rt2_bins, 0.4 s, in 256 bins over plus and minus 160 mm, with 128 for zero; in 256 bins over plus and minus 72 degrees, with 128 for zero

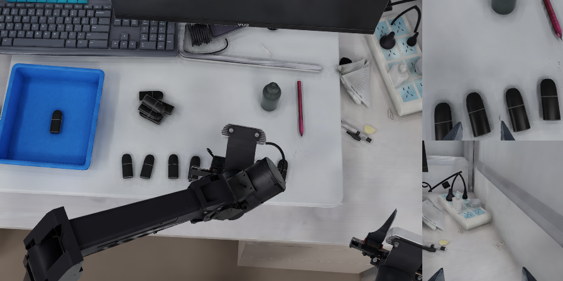R 233 -374 112, 94 -31 -11, -30 -95 11, 57. L 318 -65 76, 59 -9 -80, -11 -99 3, 30. Camera -1 -39 1110, 33 3 -94, 10 -99 0

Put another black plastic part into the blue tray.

0 128 128 128 128 128 128 92 122 92 125 128 129 126 171
